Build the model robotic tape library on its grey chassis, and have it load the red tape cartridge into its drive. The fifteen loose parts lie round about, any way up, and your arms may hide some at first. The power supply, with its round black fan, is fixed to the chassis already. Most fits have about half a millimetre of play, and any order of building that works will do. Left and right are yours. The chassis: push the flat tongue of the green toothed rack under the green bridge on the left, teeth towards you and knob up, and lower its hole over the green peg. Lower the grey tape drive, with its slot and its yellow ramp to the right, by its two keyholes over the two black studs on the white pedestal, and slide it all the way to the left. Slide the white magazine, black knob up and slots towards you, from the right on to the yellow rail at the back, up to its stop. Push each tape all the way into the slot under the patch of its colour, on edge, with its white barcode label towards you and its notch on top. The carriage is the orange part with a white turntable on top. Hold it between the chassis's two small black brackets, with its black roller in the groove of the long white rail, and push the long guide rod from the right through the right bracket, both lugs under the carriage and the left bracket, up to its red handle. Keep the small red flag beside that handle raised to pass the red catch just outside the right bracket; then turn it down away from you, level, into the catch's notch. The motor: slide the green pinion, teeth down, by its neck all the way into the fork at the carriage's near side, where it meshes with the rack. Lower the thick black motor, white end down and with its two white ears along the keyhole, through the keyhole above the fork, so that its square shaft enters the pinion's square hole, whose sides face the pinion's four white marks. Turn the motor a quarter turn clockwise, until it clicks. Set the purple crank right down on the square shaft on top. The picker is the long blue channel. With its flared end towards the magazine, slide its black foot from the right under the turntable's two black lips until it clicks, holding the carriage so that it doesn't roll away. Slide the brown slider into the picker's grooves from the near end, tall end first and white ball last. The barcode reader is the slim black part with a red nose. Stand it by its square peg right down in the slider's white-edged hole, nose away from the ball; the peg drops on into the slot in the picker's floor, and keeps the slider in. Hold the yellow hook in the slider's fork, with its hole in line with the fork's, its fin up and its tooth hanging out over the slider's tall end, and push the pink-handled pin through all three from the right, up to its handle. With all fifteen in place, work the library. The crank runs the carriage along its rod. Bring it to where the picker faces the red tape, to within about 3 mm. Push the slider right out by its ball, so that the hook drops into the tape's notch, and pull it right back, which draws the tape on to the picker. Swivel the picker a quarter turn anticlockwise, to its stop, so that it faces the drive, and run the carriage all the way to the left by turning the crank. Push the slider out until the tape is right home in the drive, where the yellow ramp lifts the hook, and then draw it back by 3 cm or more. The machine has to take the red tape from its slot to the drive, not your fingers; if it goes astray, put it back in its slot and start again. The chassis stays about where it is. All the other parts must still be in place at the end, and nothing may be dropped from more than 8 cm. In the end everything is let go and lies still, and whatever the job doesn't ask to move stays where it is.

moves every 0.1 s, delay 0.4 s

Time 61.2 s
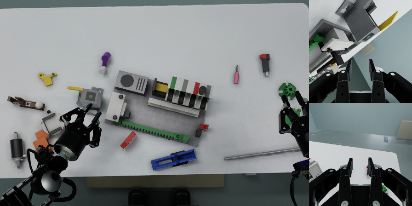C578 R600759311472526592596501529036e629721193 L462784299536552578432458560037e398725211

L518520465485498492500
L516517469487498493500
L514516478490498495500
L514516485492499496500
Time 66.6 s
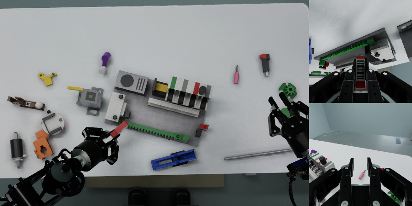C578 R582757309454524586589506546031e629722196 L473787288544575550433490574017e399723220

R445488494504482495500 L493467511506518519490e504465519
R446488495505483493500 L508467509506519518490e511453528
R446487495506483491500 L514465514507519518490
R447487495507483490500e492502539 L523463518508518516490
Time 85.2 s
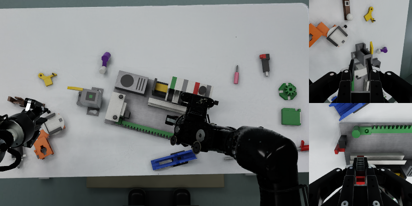C578 R532792300508597524403501525017e559678265 L427765297518588544516453587028e402670223

R503500510
R504500511
R503500507
R502500506
R502500507
R502500507
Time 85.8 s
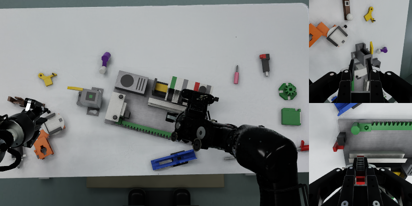C578 R533792303507597524403501525017e559679265 L427765297518588544516453587028e402670223

R503500507
R503500507
R503500508
R502500504
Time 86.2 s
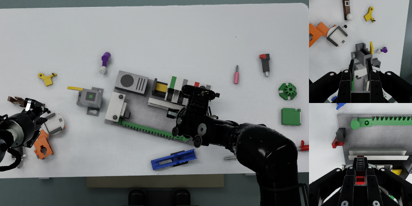C578 R533792305507597524403501525017e559680266 L427765297518588544516453587028e402670223

R501500502
R501500500
hold
hold
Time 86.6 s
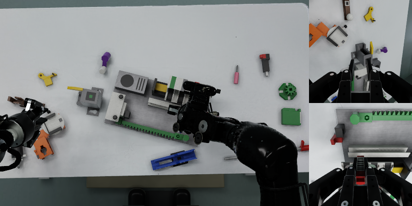C578 R534792308507597524403501525017e560681266 L427765297518588544516453587028e402670223

R502500504
R503500508
R504499511
R504500511
R503500507
R502500506
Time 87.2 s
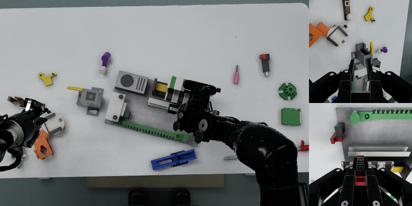C578 R534792309507597524403501525017e560681266 L427765297518588544516453587028e402670223

R503500507
R503500507
R502500506
R502500507
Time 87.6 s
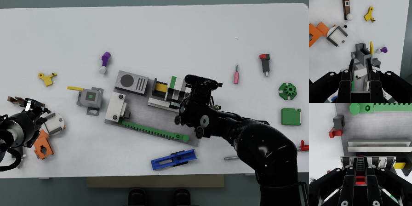C578 R535792312507597524403501525017e560682266 L427765297518588544516453587028e402670223

R502500506
R502500503
R502500502
R501500502
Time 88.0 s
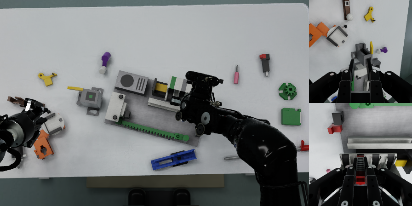C578 R536792315507597524403501525017e560683267 L427765297518588544516453587028e402670223

R502500502
R502500502
R501500502
R501500502
R501500502
R501500502
R502500502
R502500502
R501500502
R501500502
R501500502501501499515
R502500502501501499515
R501499501501500500511
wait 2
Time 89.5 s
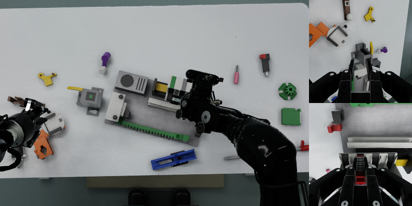C578 R536792315508597524403501525018e560684267 L427765297518588544516453587028e402670223

hold
hold
R499489497
R498478494
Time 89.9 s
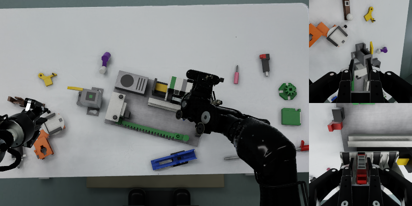C578 R536792315508597525403502525030e560683267 L427765297518588544516453587028e402670223

R498473495
R499473495
R500483497
R500494500
hold
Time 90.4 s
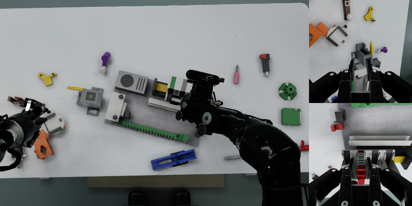C578 R536785313508597524403501525030e561678266 L427765297518588544516453587028e402670223

hold
R506491500500498500508
R512482500500495501508
R521467503502490502505
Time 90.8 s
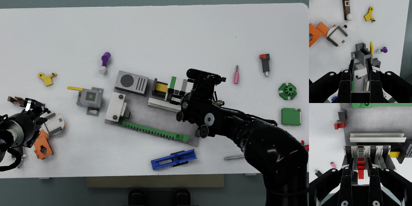C578 R535781313508597525403501525030e563673264 L427765297518588544516453587028e402670223

R528457503503487502500e525460480
R524459505503483502500e523465479
R518464507503478501500
R504487510500480499500
R494506515499483498500
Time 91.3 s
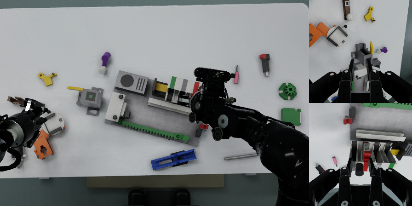C578 R543770312502596526401499511037e569665261 L427765297518588544516453587028e402670223

R488520513498487498500
R489524511498492498500
R492522507498496499500
R496519504
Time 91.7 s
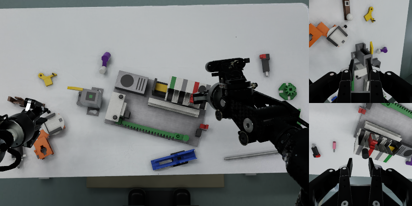C578 R544763317495596528402500481037e574660258 L427765297518588544516453587028e402670223

R499511501
R499504500e504505503
Re505503501
hold
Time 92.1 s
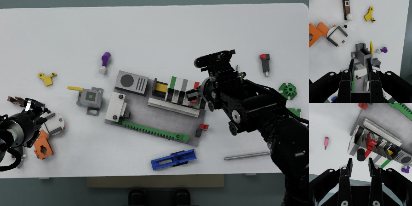C578 R541771321494597525403501474037e571667262 L427765297518588544516453587028e402670223

R502501500
hold
hold
hold
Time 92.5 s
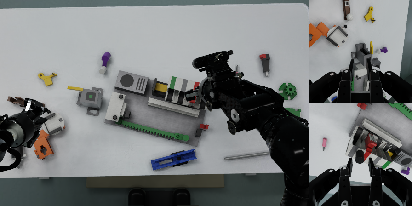C578 R541772321494597525404501474037e572669263 L427765297518588544516453587028e402670223

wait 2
R499506502
R498511503
R498512502
R498509502
R498507502
R499507502e505509503
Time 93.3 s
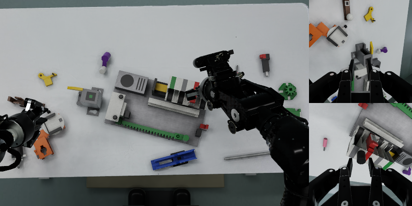C578 R541774322495597525403501474037e572671264 L427765297518588544516453587028e402670223

R499507502e506510504
R500508501
R500506501
R499503501500500500463
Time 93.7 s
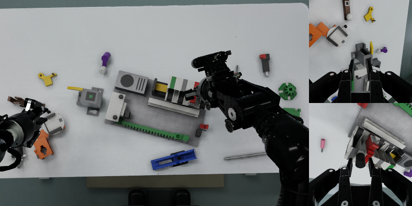C578 R540777322495597525404502473037e571674265 L427765297518588544516453587028e402670223

R499500500501499500463
R499500500501499500477
R499500500500500500479
R499500500500500500479
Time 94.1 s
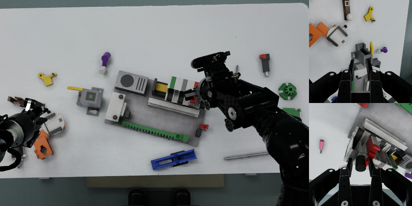C578 R540779323495597525403501474024e573676266 L427765297518588544516453587028e402670223

R500500500500500500479
hold
hold
hold
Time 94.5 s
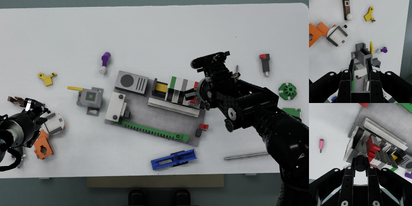C578 R540779323495597525404501474022e572676266 L427765297518588544516453587028e402670223

hold
R496500500
R493500501
R491500502
R490500502
R490500502
R490500502e501508502
R491500503e502509503
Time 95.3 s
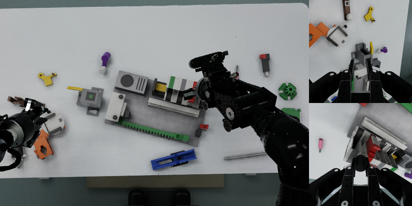C578 R539779323495597525404502474022e571677266 L427765297518588544516453587028e402670223

R491500503
R493500502
R492500502
R495500502
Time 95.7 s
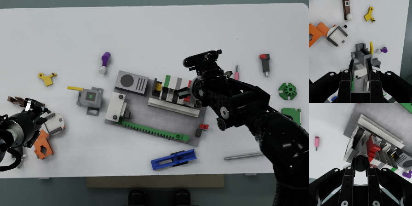C578 R535779324494597525404501473022e570679267 L427765297518588544516453587028e402670223

R495500502
R494500502
R495500502
R498500501
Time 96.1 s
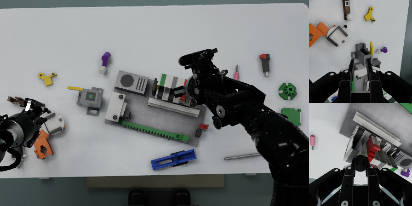C578 R532779325494597525404501473022e568681267 L427765297518588544516453587028e402670223

hold
hold
hold
hold
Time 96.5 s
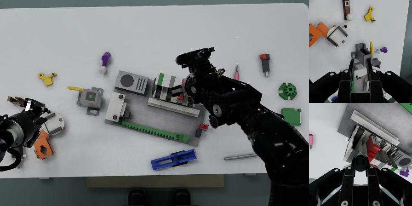C578 R531779325495597525404502473022e567681267 L427765297518588544516453587028e402670223

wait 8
R498500501500500500515
R498500501500500500515
R498500500500500501512
hold
hold
hold
hold
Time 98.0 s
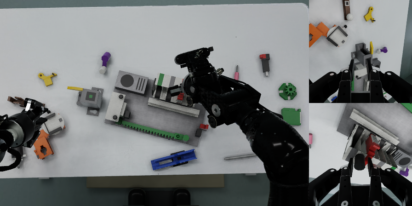C578 R530779326494597525404501473035e567681267 L427765297518588544516453587028e402670223

R502489497
R503478494
R502471496
R502471496
R501482498
R500493500
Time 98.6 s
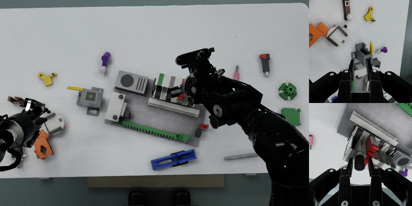C578 R531776324494597524404501473036e568679266 L427765297518588544516453587028e402670223

hold
hold
R500498501
R500498501
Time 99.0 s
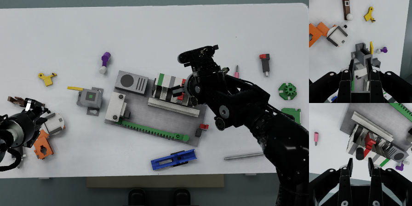C578 R531769323494597525404501473036e570673265 L427765297518588544516453587028e402670223

hold
hold
hold
R510502496500501500540
R521504492500502500540
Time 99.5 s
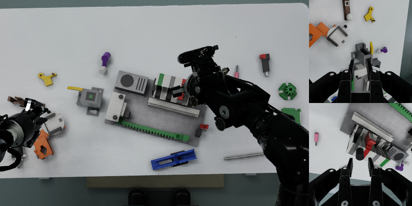C578 R531769323494597525404501473036e571672264 L427765297518588544516453587028e402670223

R539508487500503499531
R549511482500504500512
R556514479499505500500
R558516479499507500500
R558520480500508501500
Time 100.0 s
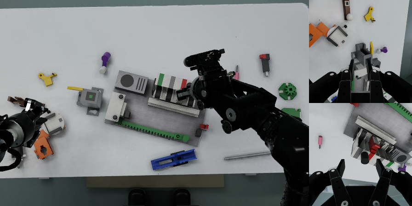C578 R539770319495597526403502476076e577671263 L427765297518588544516453587028e402670223

R556523480499509501500
R556526481499509500500
R556526484499509500500
R558527484498508500500
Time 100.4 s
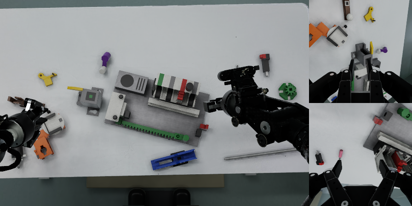C578 R563777312497596527401502484080e592669259 L427765297518588544516453587028e402670223

R559525487499508500500
R559523488500507500500
R557521489500506500500
R552517490499505500500
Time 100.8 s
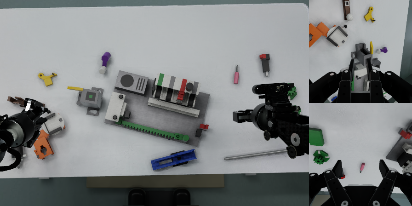C578 R586787305500597526400502495080e605673255 L427765297518588544516453587028e402670223

R547514491500504500500
R536515493
R528517495
R515516499
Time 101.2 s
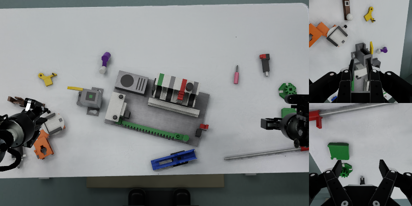C578 R608795300502597526400501503080e613679251 L427765297518588544516453587028e402670223

R506516501
R499510502
R500504500
hold
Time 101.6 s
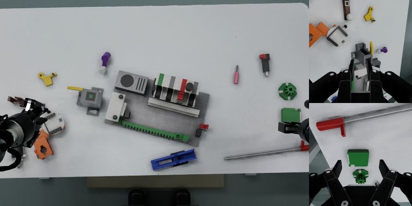C578 R620801299503596526400501505080e616683249 L427765297518588544516453587028e402670223

hold
hold
R500509501
R500515503499501500500
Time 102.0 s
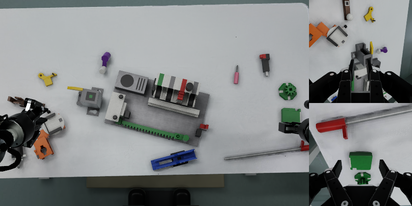C578 R619803299503596526400501505080e615686251 L427765297518588544516453587028e402670223

R499516502
R499513502
R500510502
R500506501
R500505501
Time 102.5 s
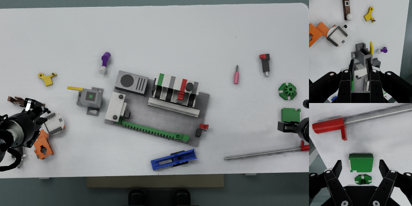C578 R620807301503597526400501506080e614689252 L427765297518588544516453587028e402670223

R499506502
R499508502
R499508502
R500505501
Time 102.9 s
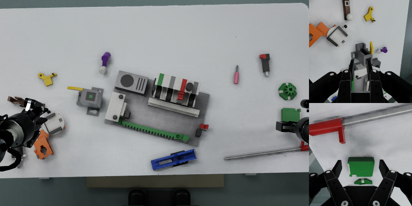C578 R620810301503597525400501506080e613692254 L427765297518588544516453587028e402670223

R500502500500500500460
R500501500500500500460
R500501500500500500460
R500501500500500500460
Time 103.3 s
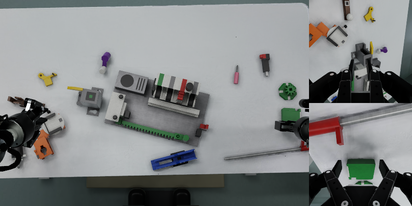C578 R620813302503597525400501506080e613695255 L427765297518588544516453587028e402670223

R499501500500500500460
R499501500500500500460
hold
hold
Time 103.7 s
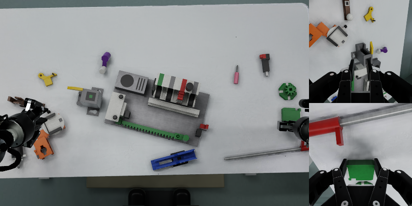C578 R620813302503597525400501506060e612695255 L427765297518588544516453587028e402670223

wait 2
R499490499
R499480499
R501469502
R502464503
R501477503
R501491503
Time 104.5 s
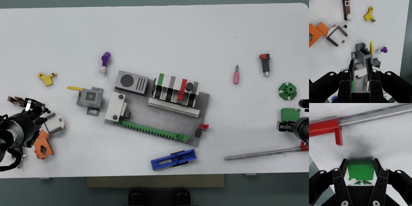C578 R619810301503597525400501506060e613692254 L427765297518588544516453587028e402670223

hold
hold
hold
R492496500502496499490 L505497501499496497500
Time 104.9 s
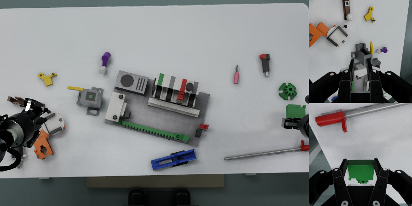C578 R619801302503597525400501506060e615684251 L427765297518588544516453587028e402669223

R484494501504492499490 L509494501498492494500
R470489503507487499490 L516489501497486490500
R463486504510483498490 L521487501495482486500
R455484504511480499490 L524485502494481483500
R455484503510480498490 L524484502492480483500
R454484504510480498490 L523484503491481482500
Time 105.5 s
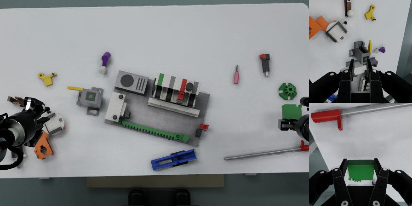C578 R613798303502595531400504495060e615682251 L430762297520587544500455589028e402669223

R453484504511479498490 L524484503491482482500
R454484503511480498490 L522485502490482482500
R454484502510480498490 L523485502490483481500
R453484503511479497490 L522485502489484480500
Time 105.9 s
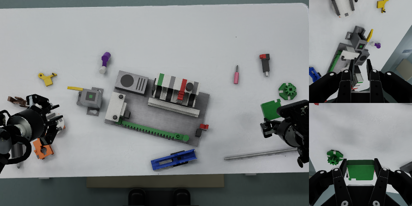C578 R594791305494589545406510467060e613677251 L441755298531586541463471588028e402669223

R453484503511479497490e489499508 L522486502489486479500
R453485502510479498490e489499507 L522486503488487478500
R454485503510480498490 L521487502487487478500
R454485503511480498490 L520487502488489478500
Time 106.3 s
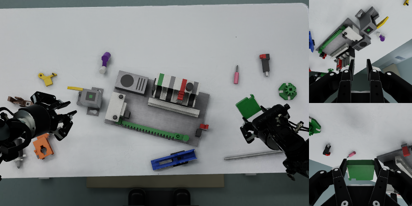C578 R575784306482581556421522443060e608675253 L451748298545581538437499577028e402669224

R452484502511479498490 L520488501489491478500
R453484502511479497490 L517490501490492481500
R452483503511479497490 L516492501491494483500
R453484503511479498490 L517500503494496489500
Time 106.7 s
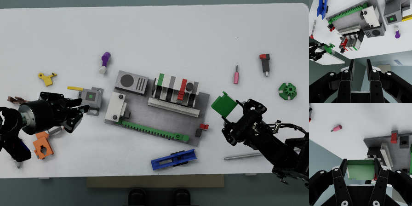C578 R555777307467572561441535427060e602674257 L461742299564569534430535562028e403670226

R454484504511479498490e485500506 L518508506496498494500
R454484504511480497490e486500505 L517510505498500498500
R455484504511480498490 L514511504e501510510
R454484503511479498490 L508506502e497510503
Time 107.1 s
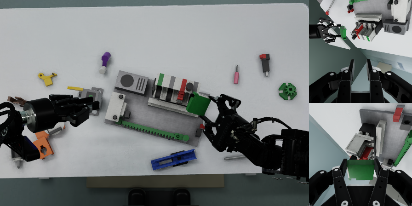C578 R536771308452565559467549419060e594673260 L468738300576556533436559549028e403672229

R454484503512479497490 L501505498
R455484503511480497490 L499502499
R456485503510481498490
R461486503510483498490
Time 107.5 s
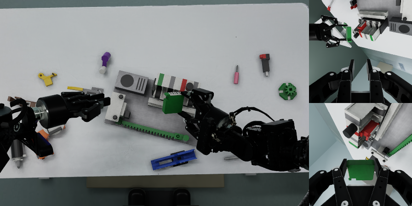C578 R517765308437558552494563422060e587673263 L474741302577555533437560549028e404674233

R466488502509485498490
R472490501507487499490e491504502
R476492501505490499490e494505502 Le496506497
R483495502503493499490 Le496507497
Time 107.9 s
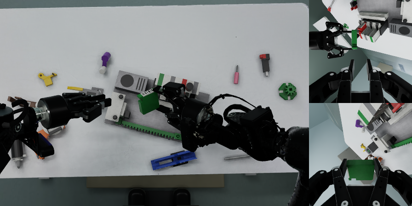C578 R500759309427554541516573434060e578672264 L474741302577555532437560548028e404676233

R487496501503494500490 L498502499
R494498500502497500490
R498500499
hold
